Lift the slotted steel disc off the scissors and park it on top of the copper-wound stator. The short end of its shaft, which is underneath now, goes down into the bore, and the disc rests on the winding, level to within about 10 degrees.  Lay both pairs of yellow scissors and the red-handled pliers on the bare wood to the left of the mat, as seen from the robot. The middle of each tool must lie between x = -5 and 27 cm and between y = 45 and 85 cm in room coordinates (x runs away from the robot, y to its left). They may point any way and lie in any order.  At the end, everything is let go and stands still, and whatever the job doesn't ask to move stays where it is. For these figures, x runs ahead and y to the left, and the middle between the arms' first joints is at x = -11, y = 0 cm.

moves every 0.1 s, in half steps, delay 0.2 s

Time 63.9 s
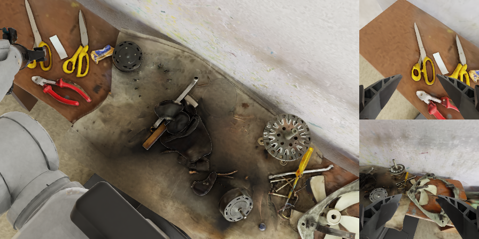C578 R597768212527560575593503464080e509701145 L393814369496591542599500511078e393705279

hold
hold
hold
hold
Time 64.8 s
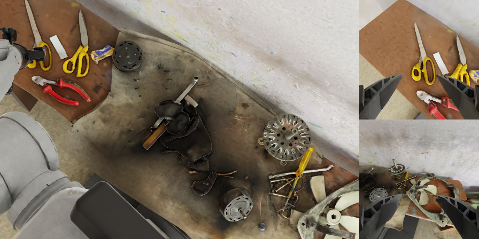C578 R597768212527560575593503464080e509701145 L393814369495591542599500511078e393705279

done
